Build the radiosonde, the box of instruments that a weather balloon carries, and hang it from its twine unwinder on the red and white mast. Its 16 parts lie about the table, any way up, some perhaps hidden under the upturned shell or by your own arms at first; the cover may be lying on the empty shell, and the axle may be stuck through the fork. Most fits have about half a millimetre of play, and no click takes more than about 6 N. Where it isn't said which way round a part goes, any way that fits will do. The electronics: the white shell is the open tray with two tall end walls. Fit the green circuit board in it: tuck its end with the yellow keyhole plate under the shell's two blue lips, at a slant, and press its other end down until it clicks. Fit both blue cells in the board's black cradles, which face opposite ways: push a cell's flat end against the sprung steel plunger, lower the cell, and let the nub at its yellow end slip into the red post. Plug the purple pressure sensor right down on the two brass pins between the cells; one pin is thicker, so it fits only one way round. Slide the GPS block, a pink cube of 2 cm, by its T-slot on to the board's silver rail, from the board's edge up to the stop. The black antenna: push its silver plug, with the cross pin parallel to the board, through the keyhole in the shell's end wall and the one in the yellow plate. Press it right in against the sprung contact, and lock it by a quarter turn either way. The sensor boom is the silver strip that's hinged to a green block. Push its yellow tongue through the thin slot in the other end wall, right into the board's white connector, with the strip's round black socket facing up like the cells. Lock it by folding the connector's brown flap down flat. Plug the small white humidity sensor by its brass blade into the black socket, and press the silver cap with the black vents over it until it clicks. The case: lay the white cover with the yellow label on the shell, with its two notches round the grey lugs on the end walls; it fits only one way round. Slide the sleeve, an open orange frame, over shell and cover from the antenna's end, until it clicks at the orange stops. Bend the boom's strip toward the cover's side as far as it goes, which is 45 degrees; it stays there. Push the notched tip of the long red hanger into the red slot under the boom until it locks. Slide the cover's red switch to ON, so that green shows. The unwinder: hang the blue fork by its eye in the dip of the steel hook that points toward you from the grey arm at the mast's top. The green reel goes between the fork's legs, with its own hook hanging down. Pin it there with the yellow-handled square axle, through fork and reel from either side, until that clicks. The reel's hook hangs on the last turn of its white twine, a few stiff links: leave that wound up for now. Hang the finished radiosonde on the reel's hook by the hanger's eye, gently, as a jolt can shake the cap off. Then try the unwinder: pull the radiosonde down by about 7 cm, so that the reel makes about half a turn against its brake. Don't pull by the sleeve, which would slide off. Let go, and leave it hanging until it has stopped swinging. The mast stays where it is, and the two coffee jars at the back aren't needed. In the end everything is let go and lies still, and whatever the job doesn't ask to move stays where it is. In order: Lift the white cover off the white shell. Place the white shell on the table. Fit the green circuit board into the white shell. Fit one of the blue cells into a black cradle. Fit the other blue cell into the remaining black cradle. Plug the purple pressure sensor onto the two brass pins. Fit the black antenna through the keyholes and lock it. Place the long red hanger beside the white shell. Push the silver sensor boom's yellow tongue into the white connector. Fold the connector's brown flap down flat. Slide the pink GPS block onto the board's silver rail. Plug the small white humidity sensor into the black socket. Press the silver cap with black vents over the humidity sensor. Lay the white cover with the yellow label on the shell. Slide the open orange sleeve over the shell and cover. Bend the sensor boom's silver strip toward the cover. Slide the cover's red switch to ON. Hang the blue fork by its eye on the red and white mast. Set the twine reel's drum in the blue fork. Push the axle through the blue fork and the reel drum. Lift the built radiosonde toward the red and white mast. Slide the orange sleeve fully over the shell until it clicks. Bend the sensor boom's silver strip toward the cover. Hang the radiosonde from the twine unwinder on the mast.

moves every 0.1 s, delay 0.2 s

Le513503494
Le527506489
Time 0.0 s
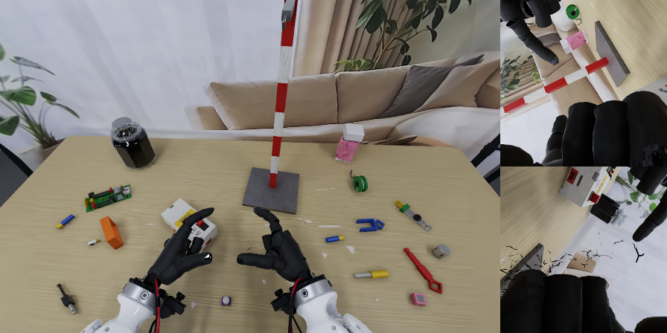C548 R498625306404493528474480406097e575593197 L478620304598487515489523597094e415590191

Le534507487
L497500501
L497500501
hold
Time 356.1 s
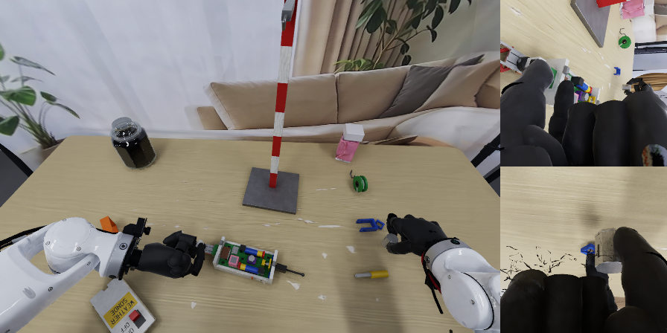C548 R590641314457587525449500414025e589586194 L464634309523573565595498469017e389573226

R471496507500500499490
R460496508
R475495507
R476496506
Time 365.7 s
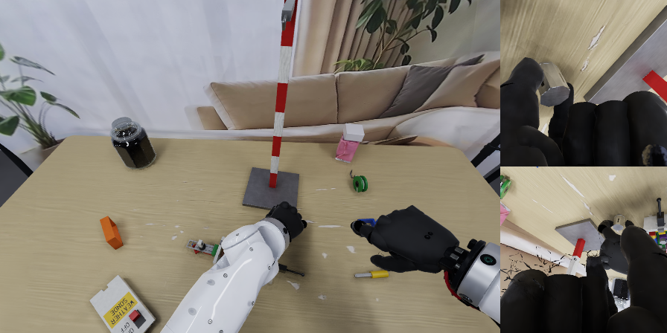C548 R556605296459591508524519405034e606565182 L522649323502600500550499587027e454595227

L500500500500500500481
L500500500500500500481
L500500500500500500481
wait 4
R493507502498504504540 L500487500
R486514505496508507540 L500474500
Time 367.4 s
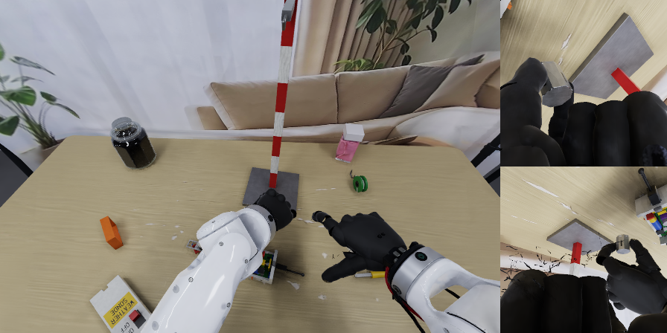C548 R540614299447584510500512401086e596578186 L511632322503600500546499589023e449597221

R469510502497505505500 L466490495500496499490
R468508502497504505500 L466492495500496499490
R468508501497504505500 L464494494499496500490
R469507501498504504500 L465495494499496500490e481500489
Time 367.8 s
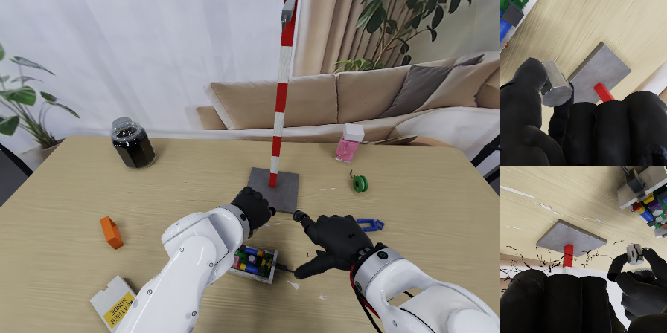C548 R529617301442581511492508401086e588585189 L498628320504600500541499591023e444598216

R469508501498504504500 L465496495500496499490e480500489
R467508501497504504500 L463499495500496500490
R469507501497504504500 L465500494499496500490
R468506501498503504500 L465502494499496500490
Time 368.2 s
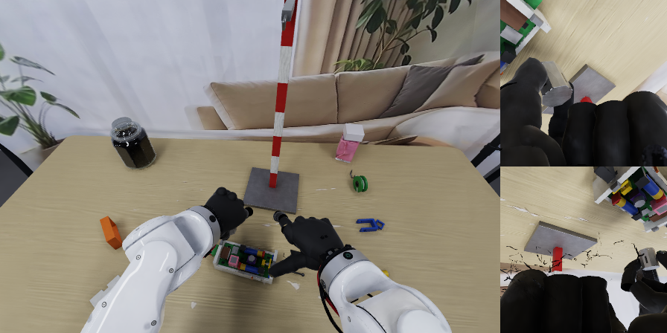C548 R517620302439578512486504401086e579590192 L484626318504600499536499593023e437598211

R470507501498503504500 L466504495500496500490
R472507500498503503500 L469505495500496500490
R481505500498502502500 L479504496
R482504500498501502500 L488506498
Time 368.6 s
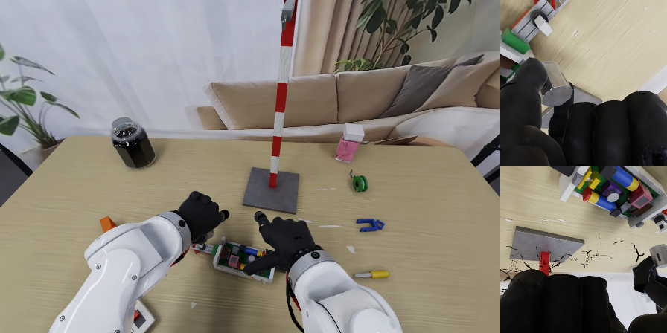C548 R506622303436575514480501402086e570594194 L471627316505600499531500595023e432598206

R484503501499502501500 L494508498
R484503499499502501500 L495510498
R487503499 L496508499499499500490
R490503500499501501500 L496506499
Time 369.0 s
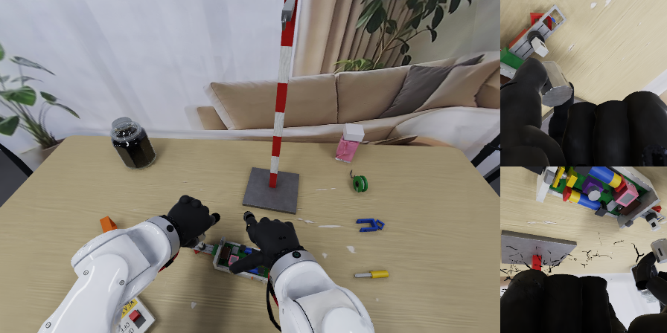C548 R499623303435574514477499403086e564596196 L467630315505600499530499595023e429597204

R491502500 L497505500
R491502500499501501500 L497506500
R491502499 L497506499
R492502499 L497505499
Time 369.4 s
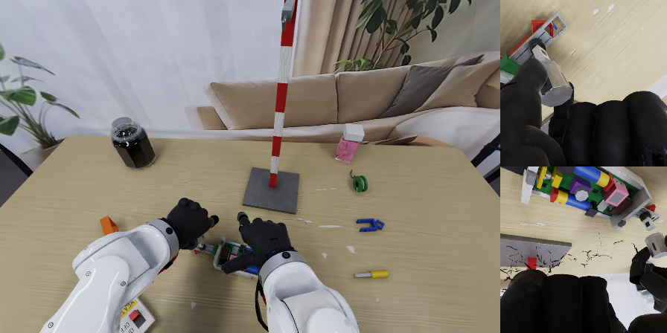C548 R496624303434574515476498403086e561596196 L466632315505600498530500596023e429597204

R495502499 L498503499
R497501500 L498502500
L498501500
hold
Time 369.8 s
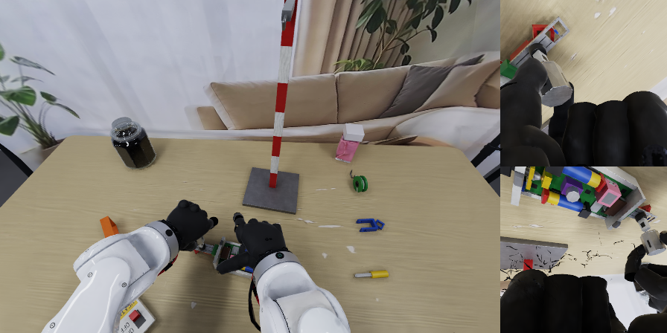C548 R494624303434573515476497403086e560596197 L465633315505600498530500596023e428597203

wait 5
R513508498500500498500
R526515495499501495500
R532519494499501494500
R530517494499501494500
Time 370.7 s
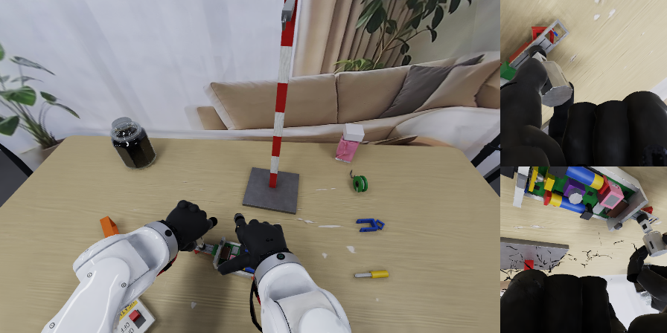C548 R496626303435575515476498403086e561596196 L465633315505600498529500596023e428597203

R532518494499501493500
R530517494499501494500
R531518494499501494500
R531519494498501493500
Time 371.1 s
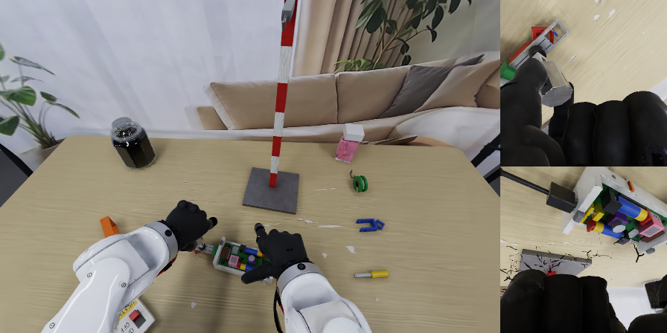C548 R508633300442580514474498403086e568594193 L465634315505600498529500596023e428597203

R529518494498500494500
R518511496499500496500
R509514498
R503517499
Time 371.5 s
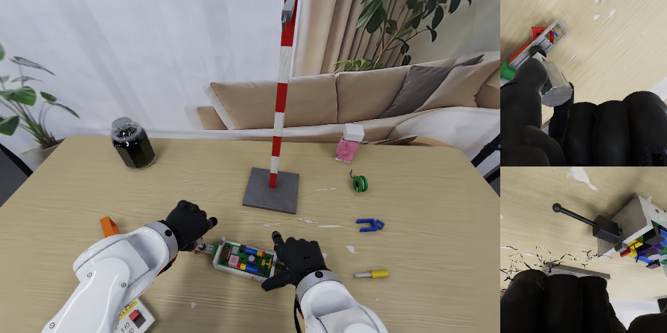C548 R519639299449585513473499404086e572592190 L465634315505600498529500596023e428597203

R502519498499500498500
R501514499
R498510500500500500488
R497507501500500500488
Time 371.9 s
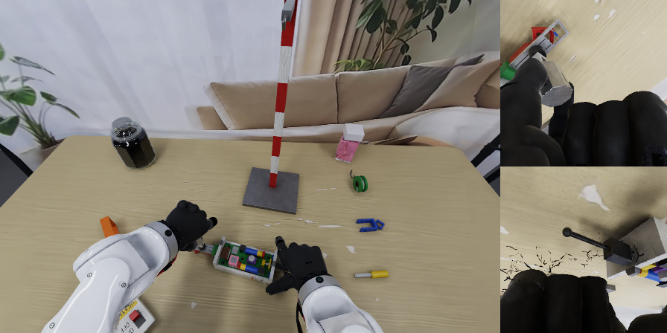C548 R520645298451586513473499404086e572592190 L465633315505600498529500596023e428597203

R496507501500500500494
R497504501
R496501500
R494498500
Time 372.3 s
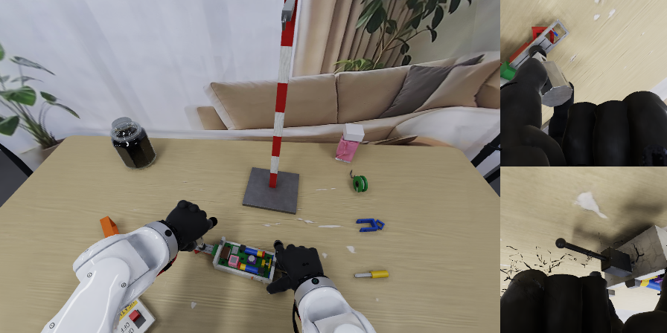C548 R519648299451586513473500404076e571593191 L465633315505600498529500596023e428597203

R494498501
R496498501500500500460
R499499500500500500460
R500500499499500500460
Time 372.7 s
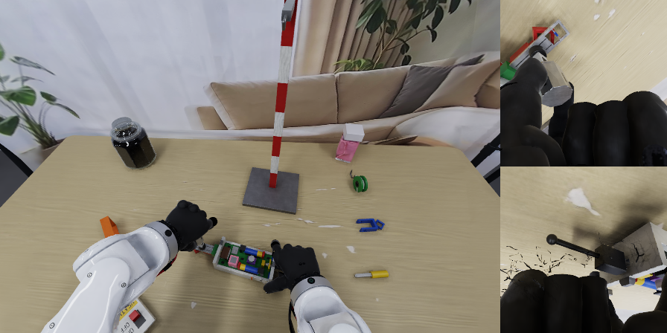C548 R518648299451586514473500404073e570593191 L465633315505600498529500596023e428597203

R500500499499500500460
R500500499500500500460
hold
hold
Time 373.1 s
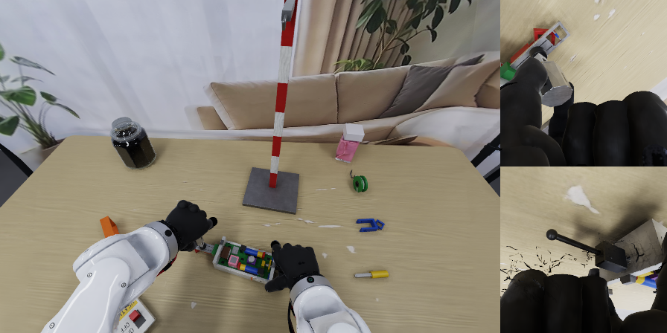C548 R518648299451586513473499404070e570593192 L465633315505600498529500596023e428597203

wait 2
L501503500500498499490
L502506500499496498490
L503506499499497498490
L502506499
L502507499
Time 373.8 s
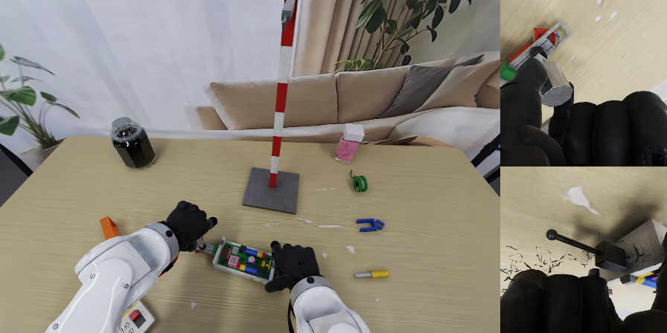C548 R518648299451586513473499404070e570593191 L465634315507600498526500596023e429597203

L502509499
L502509499
L501509499
L501509499
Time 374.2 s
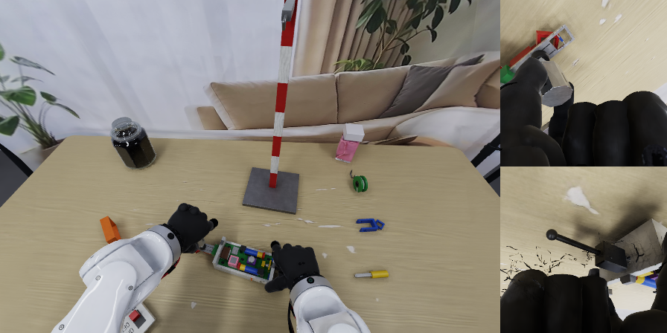C548 R518648299451586513473500404070e570593191 L465637315507600498526500597023e430597202

L501506499
L501503499
hold
hold
